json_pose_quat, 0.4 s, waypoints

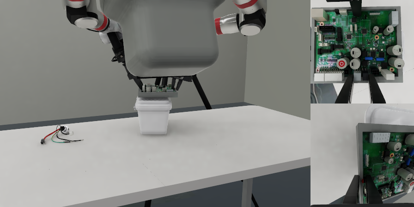R 359 -239 179, 10 23 -97, 36 90 25, 13. L 406 -96 187, -19 -48 -86, -93 37 0, 28. Camera -839 360 382, 90 -38 -20, -39 -92 0
{"right": {"position": [0.359, -0.239, 0.179], "rotation": [0.028, 0.187, 0.974, 0.125], "gripper": 0.013}, "left": {"position": [0.406, -0.096, 0.187], "rotation": [0.219, 0.541, -0.798, 0.150], "gripper": 0.028}}

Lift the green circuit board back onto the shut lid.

{"right": {"position": [0.358, -0.237, 0.174], "rotation": [0.025, 0.182, 0.975, 0.126], "gripper": 0.000}, "left": {"position": [0.404, -0.096, 0.181], "rotation": [0.220, 0.540, -0.799, 0.149], "gripper": 0.000}}
